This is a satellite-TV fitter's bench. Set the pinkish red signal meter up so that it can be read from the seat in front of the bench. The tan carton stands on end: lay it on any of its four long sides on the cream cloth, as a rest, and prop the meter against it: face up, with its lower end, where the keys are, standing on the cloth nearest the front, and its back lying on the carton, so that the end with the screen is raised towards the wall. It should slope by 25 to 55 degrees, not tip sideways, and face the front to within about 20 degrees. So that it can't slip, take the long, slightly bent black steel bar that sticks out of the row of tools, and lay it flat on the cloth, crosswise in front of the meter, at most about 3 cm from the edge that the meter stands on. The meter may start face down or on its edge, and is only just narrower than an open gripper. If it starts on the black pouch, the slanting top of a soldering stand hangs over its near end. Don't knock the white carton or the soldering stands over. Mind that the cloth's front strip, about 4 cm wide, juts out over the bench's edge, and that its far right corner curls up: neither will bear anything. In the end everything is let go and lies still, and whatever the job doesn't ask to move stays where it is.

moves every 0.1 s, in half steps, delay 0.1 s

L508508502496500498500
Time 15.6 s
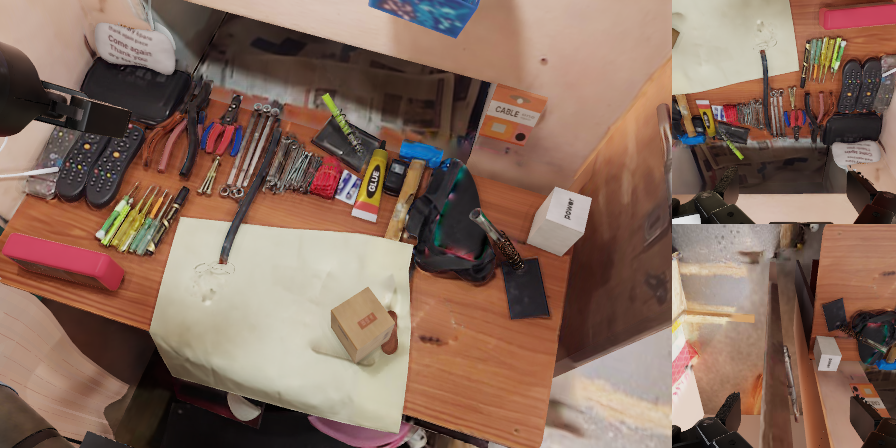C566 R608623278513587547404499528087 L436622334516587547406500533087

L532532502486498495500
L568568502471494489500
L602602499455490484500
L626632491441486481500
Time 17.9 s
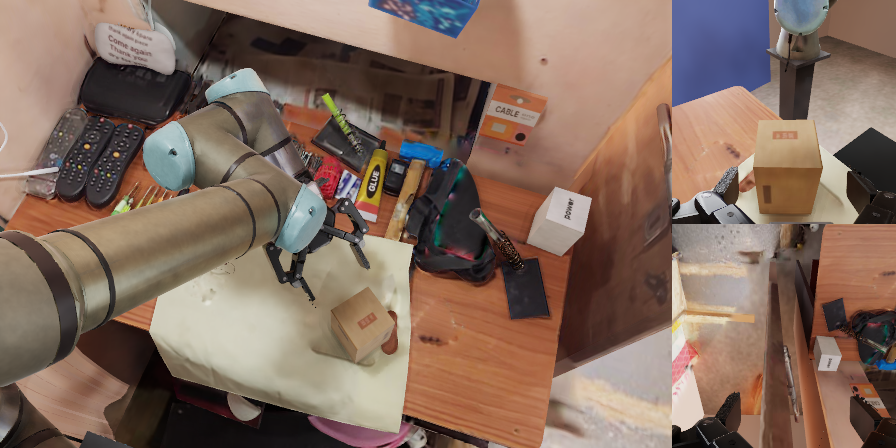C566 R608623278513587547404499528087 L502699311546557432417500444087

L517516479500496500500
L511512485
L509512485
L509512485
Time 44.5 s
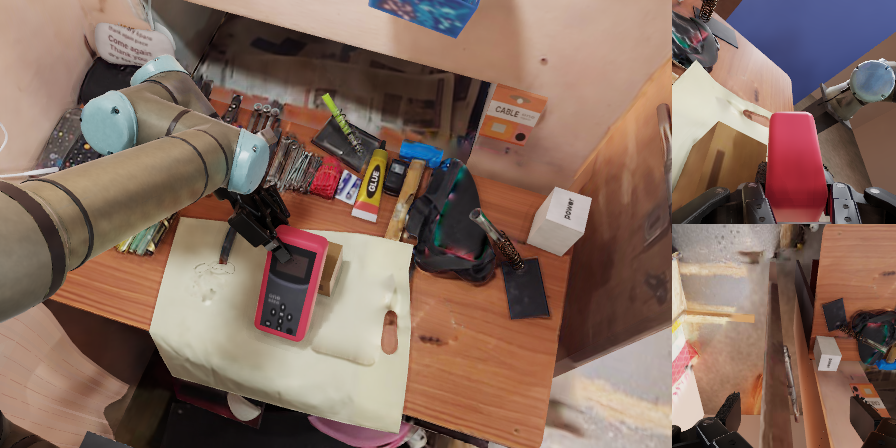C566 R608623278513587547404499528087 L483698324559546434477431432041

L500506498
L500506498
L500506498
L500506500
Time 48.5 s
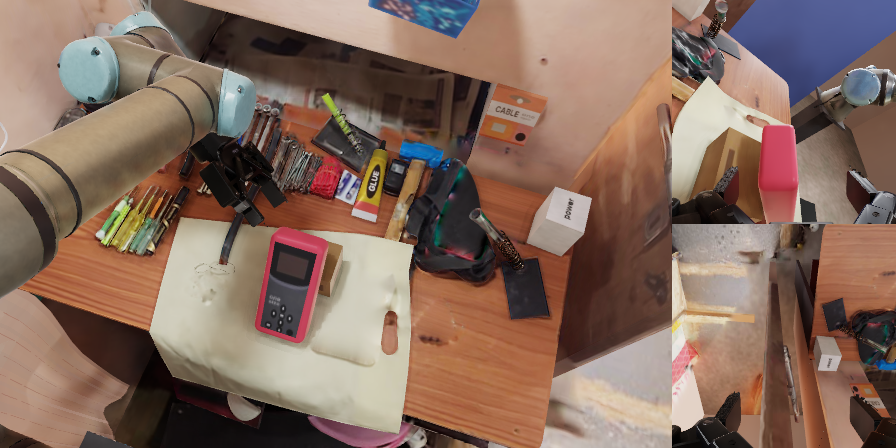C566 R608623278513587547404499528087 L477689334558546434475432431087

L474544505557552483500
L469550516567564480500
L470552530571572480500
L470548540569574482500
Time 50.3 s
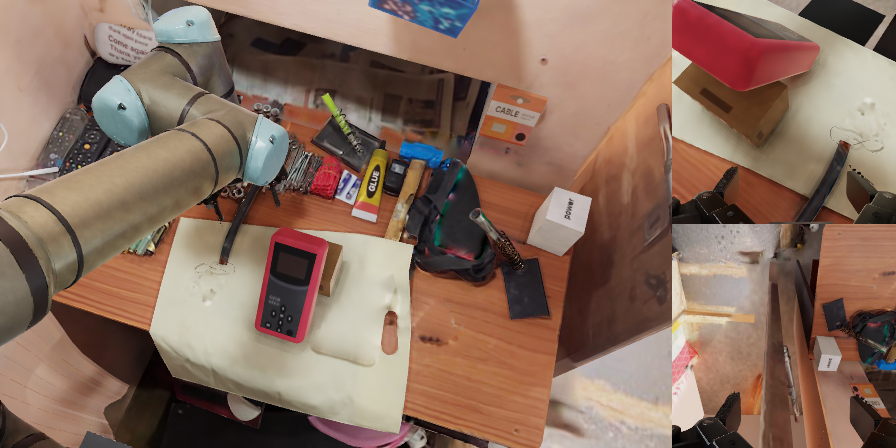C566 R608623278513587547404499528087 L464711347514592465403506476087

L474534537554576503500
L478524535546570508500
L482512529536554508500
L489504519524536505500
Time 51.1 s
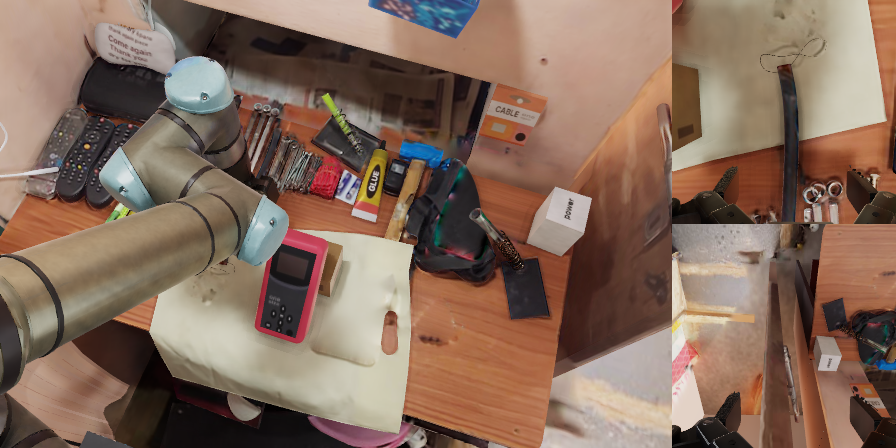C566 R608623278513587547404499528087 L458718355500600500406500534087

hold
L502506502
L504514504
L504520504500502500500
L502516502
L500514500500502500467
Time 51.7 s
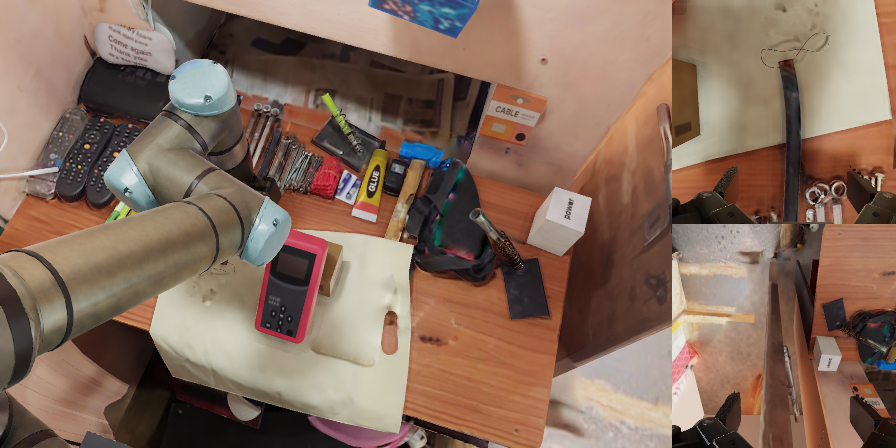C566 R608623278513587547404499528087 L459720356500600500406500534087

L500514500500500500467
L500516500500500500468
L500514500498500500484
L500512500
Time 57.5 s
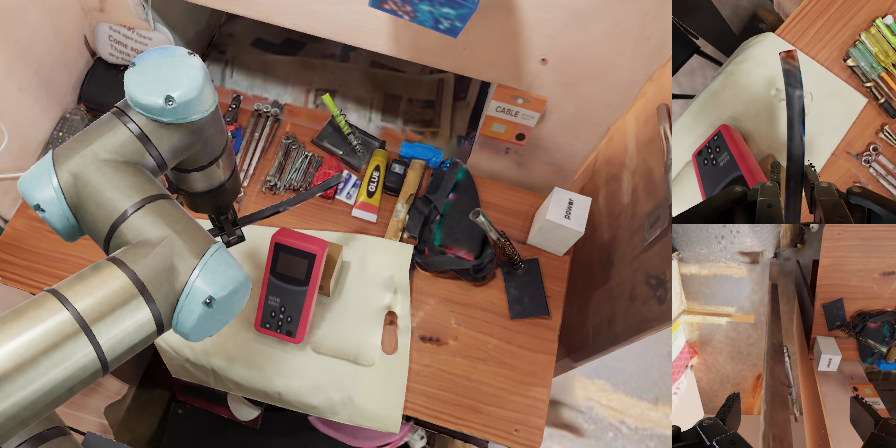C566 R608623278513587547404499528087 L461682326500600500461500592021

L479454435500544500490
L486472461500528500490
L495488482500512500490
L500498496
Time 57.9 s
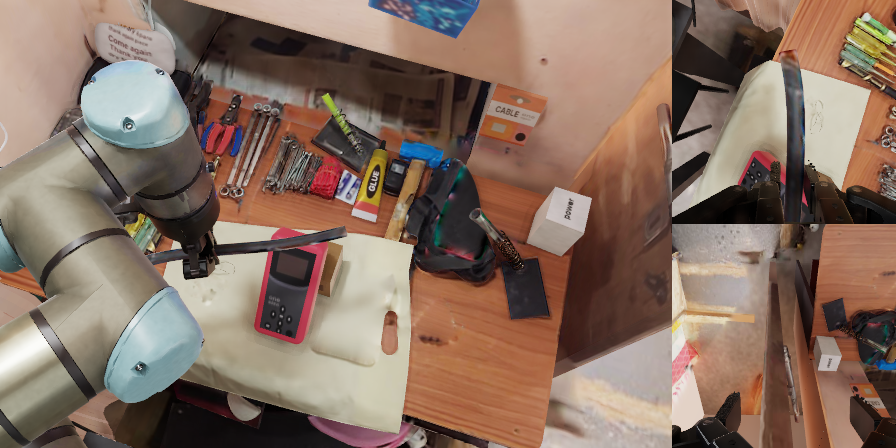C566 R608623278513587547404499528087 L458674315500600500486500599021

hold
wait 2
L504514498500504500490
L511550489500514500490
L519600475500528500490
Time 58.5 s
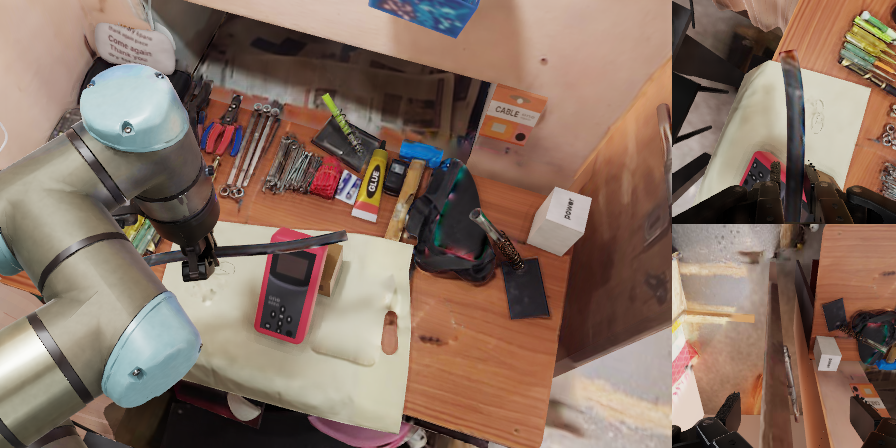C566 R608623278513587547404499528087 L458676314500600500489500599021

L520640457500538500490
L513660443500546500490
L499658436500546500490
L485644435500544500490
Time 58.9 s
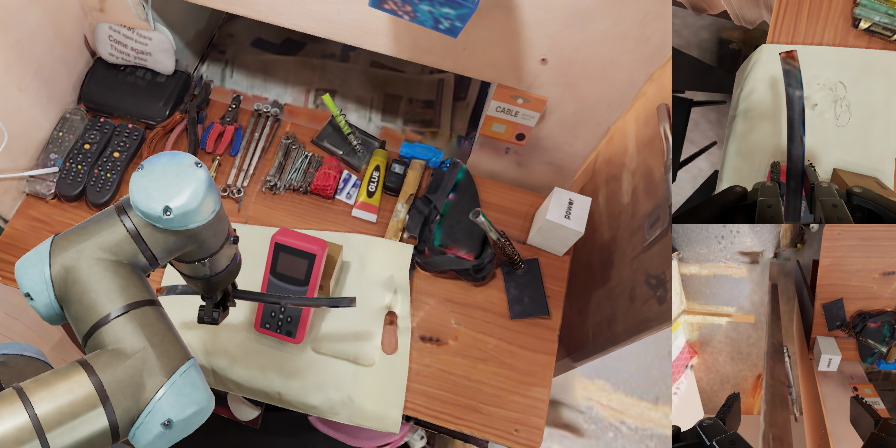C566 R608623278513587547404499528087 L461700306500600500513500599021

L477612443500536500490
L482570461500524500490
L491530482500512500490
L498506496
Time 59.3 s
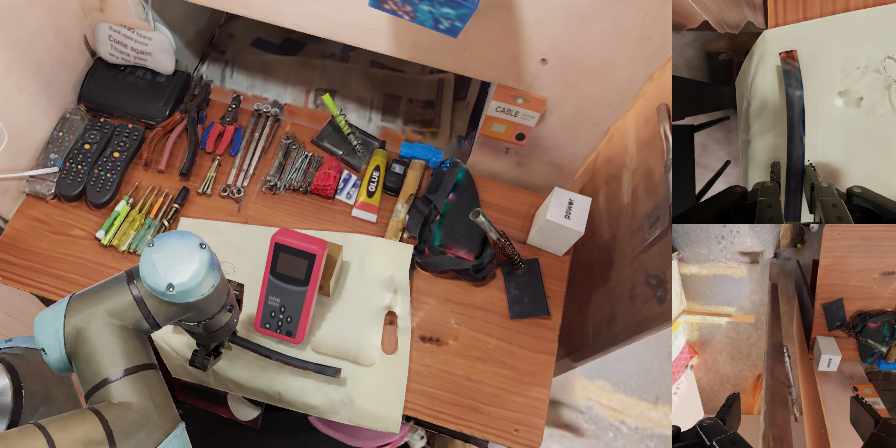C566 R608623278513587547404499528087 L458719297500600500533500594021

hold
hold
hold
L502506506
L505510512
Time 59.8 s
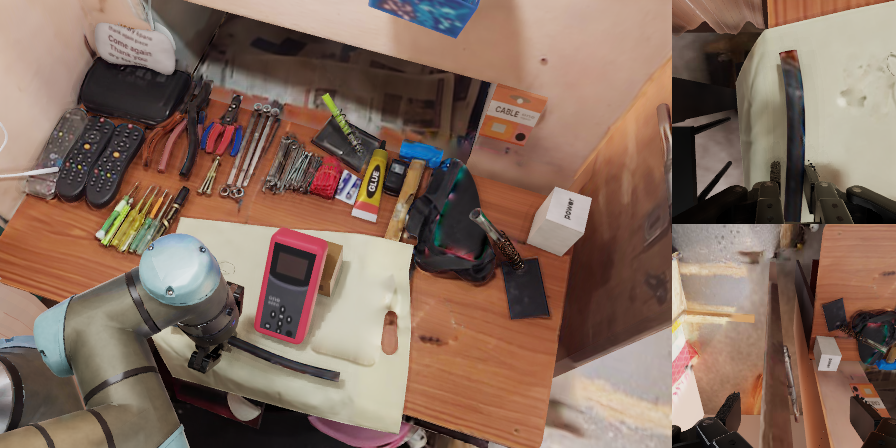C566 R608623278513587547404499528087 L457720297500600500534500594021

L507514516
L505510514
L505510512
L505508512
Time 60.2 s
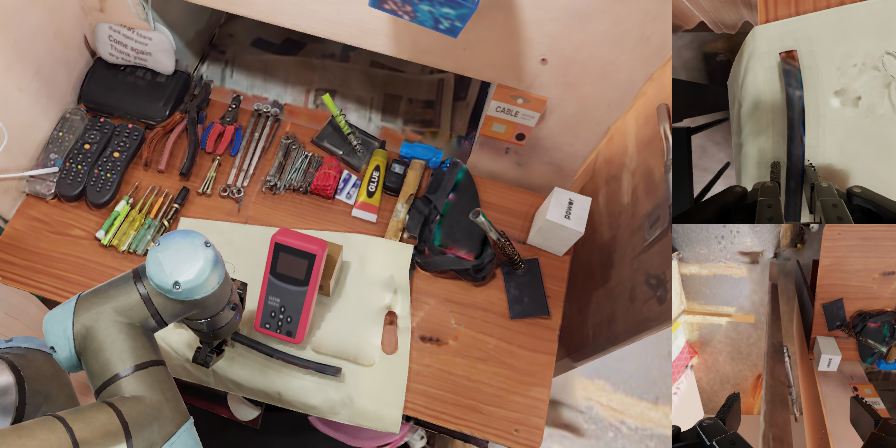C566 R608623278513587547404499528087 L458722299500600500534500594021

L505510512
L503508510
L503508510
L504506508
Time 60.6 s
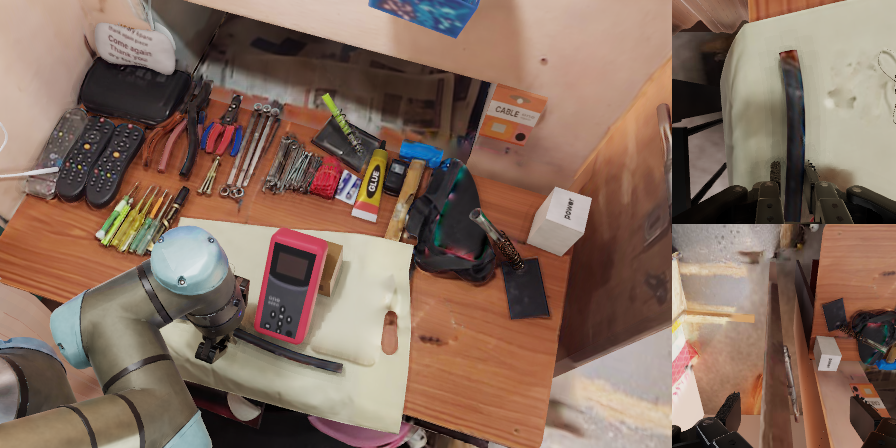C566 R608623278513587547404499528087 L459724301500600500534500594021

L504506508
L502506508
L502506508
L502506506
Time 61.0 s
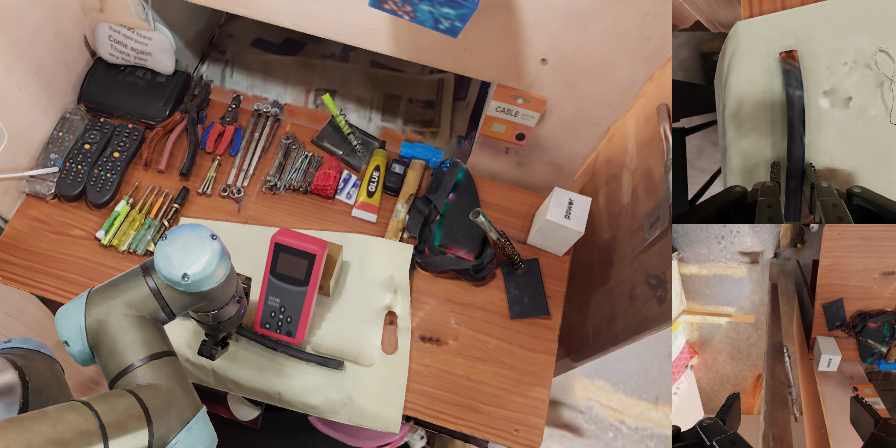C566 R608623278513587547404499528087 L459725302500600500534500594021

L502504506
L502502506
L502502506
L502502504
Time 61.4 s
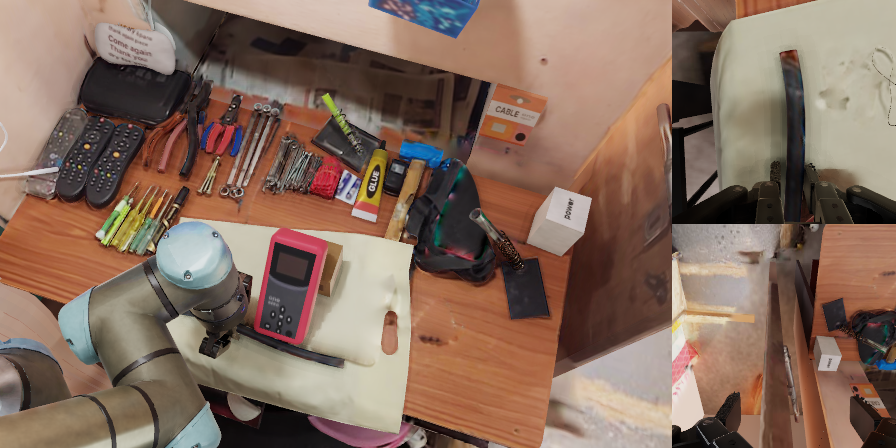C566 R608623278513587547404499528087 L459726303500600500534500594021

L502504504
L502504504
L502504506
L502502506
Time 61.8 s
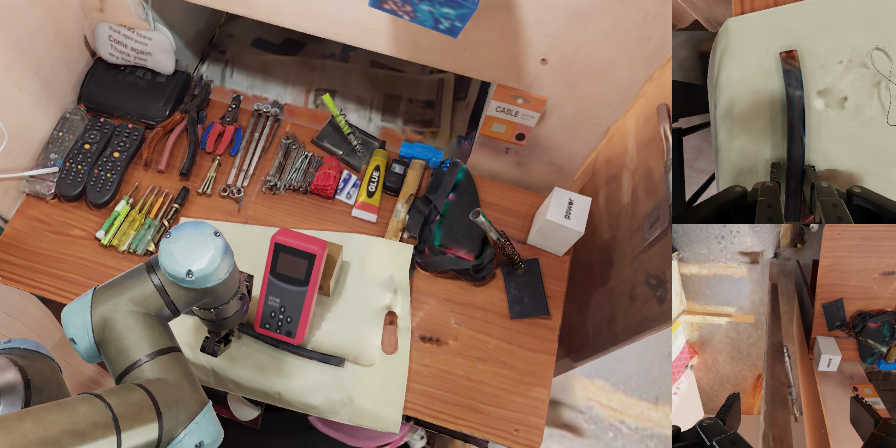C566 R608623278513587547404499528087 L460726304500600500534500594021

L502502506
L502504504
L502504506
L502502504
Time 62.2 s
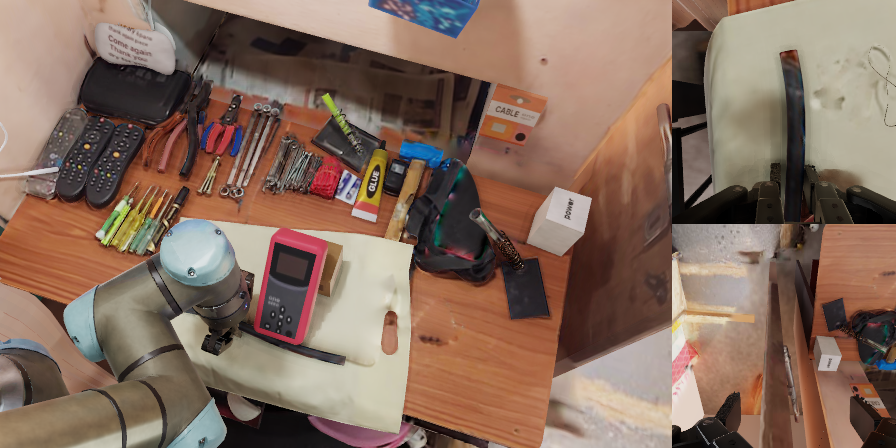C566 R608623278513587547404499528087 L460727304500600500534500594021

hold
hold
hold
hold
L500500500500500500516
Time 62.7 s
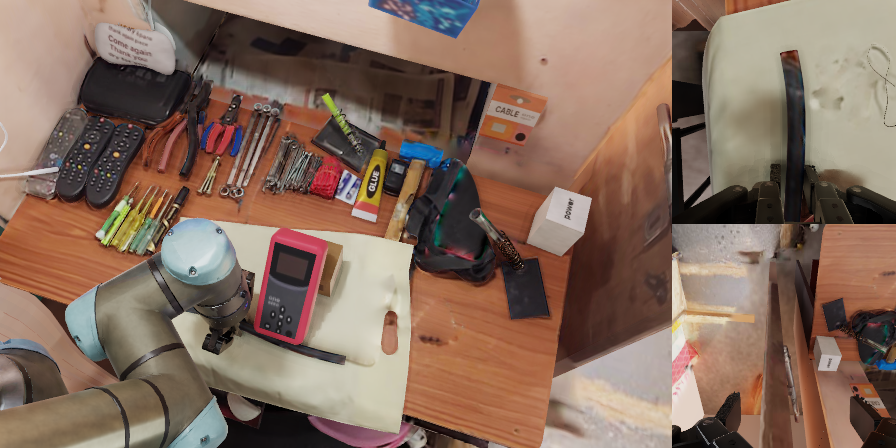C566 R608623278513587547404499528087 L460727305500600500534500594021

L500500500500500500516
L500500500500500500516
L500500500500500500509
hold
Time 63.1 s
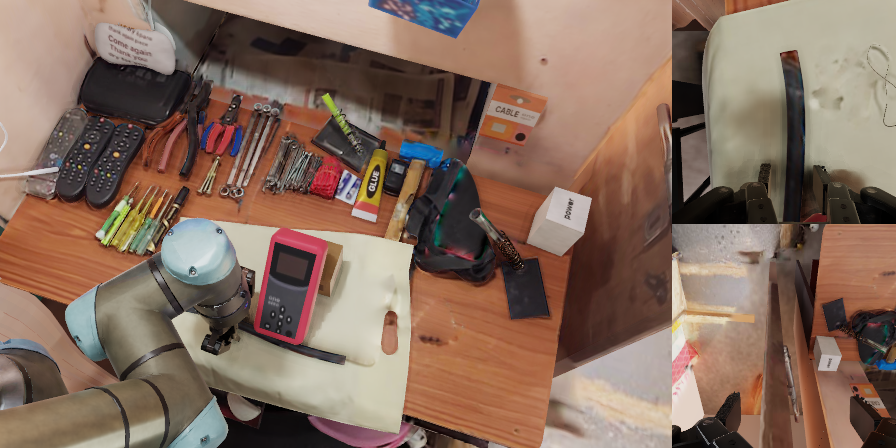C566 R608623278513587547404499528087 L460727305500600500534500594037

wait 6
L500488500
L500476500
L500474500
L496474500500500500518
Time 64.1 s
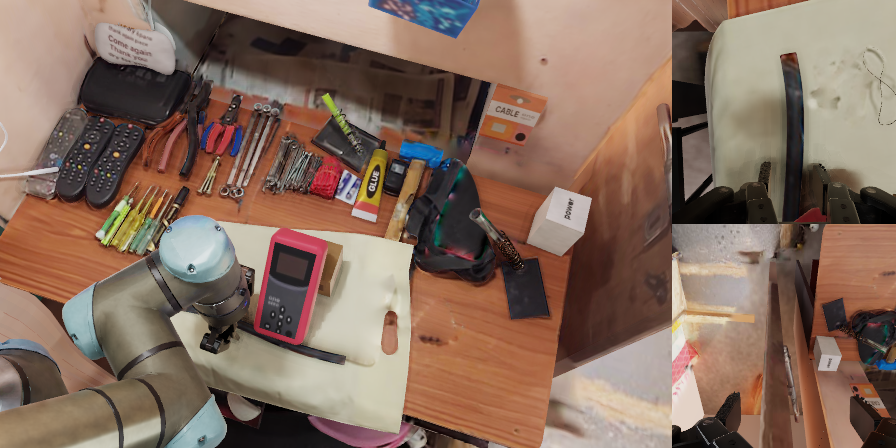C566 R608623278513587547404499528087 L460725305500600500534500594037

L492474502500500500518
L490468503500500500516
L490468503
L490470503
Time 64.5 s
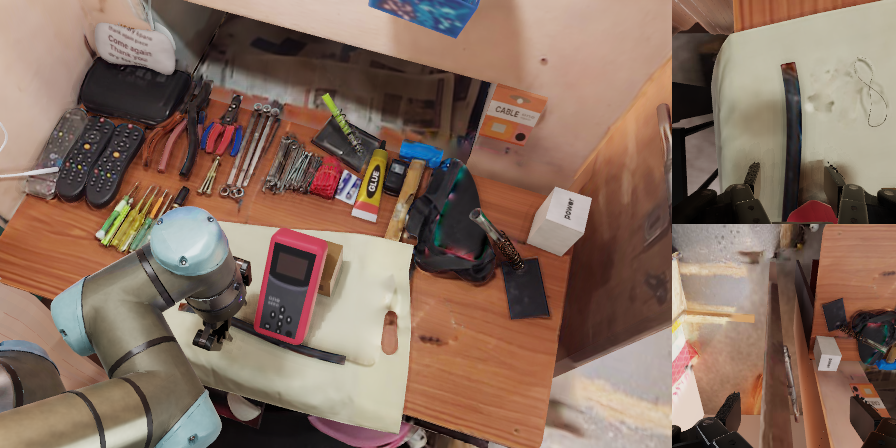C566 R608623278513587547404499528087 L459720305500600500534500594055

L490472505500500500523
L488472505500500500523
L486470505500500500521
L484470505500500500509
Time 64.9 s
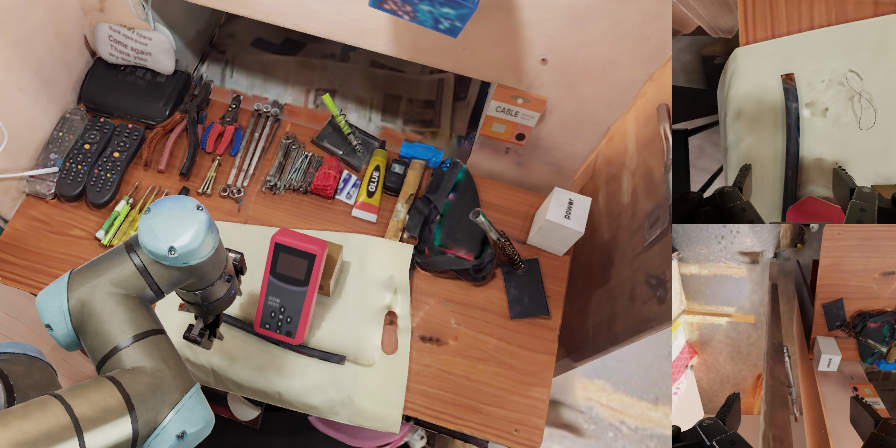C566 R608623278513587547404499528087 L457714306500600500534500594073

L488480503
L490480503500500500510
L490478503500500500510
L492482504500500500509
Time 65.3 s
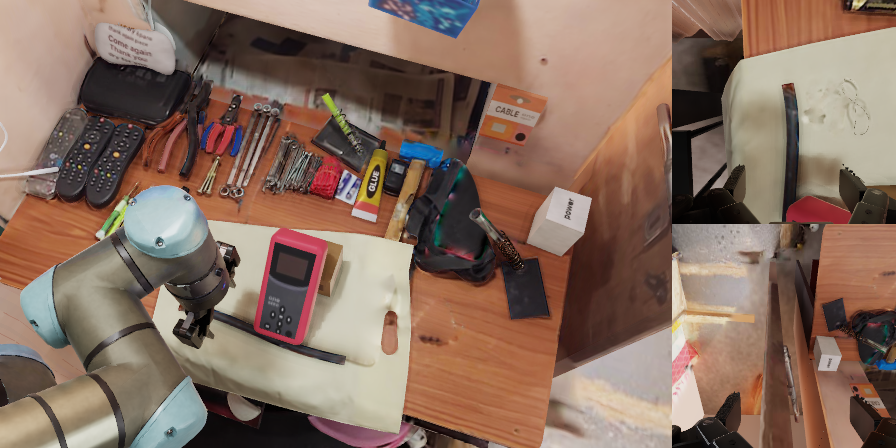C566 R608623278513587547404499528087 L455710306500600500534500594082

L496492502
hold
hold
hold
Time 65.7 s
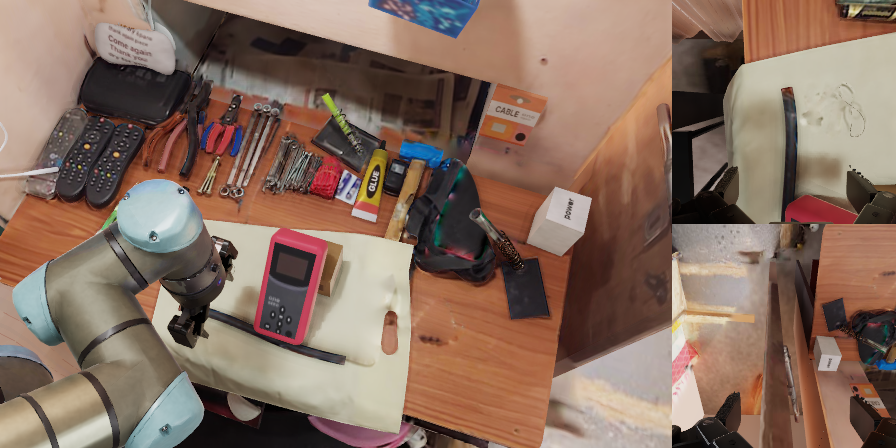C566 R608623278513587547404499528087 L454708307500600500534500594087

hold
hold
hold
hold
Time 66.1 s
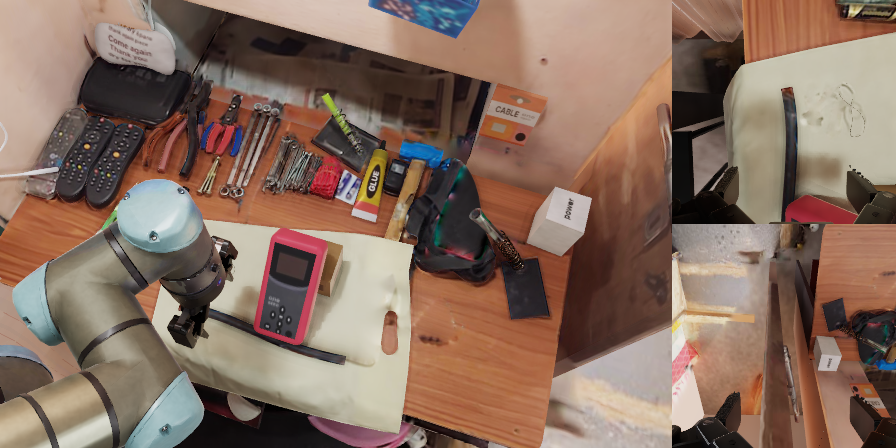C566 R608623278513587547404499528087 L454708307500600500534500594087

hold
hold
hold
hold
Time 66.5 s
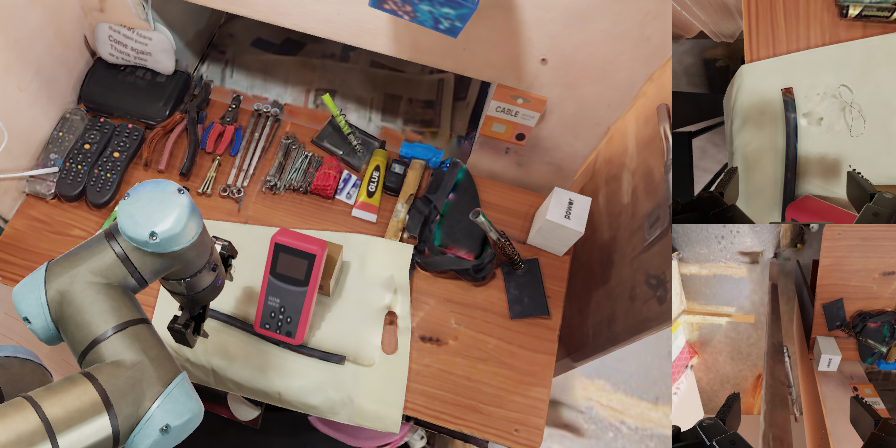C566 R608623278513587547404499528087 L454708307500600500534500594087

hold
hold
hold
hold
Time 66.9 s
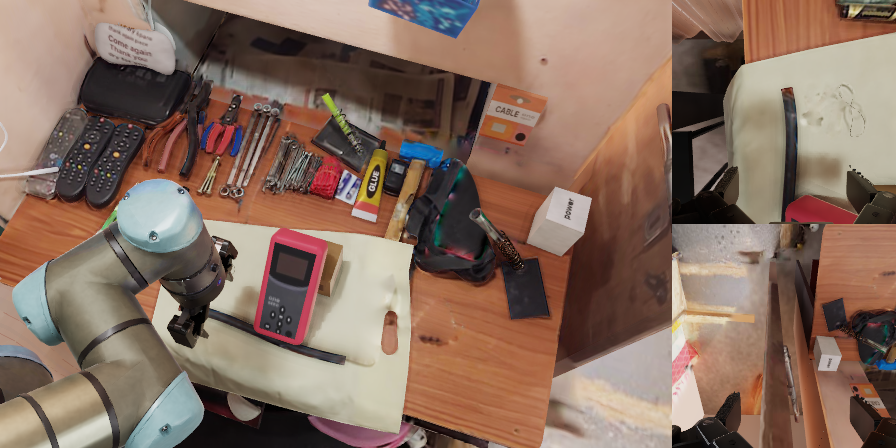C566 R608623278513587547404499528087 L454708307500600500534500594087

done
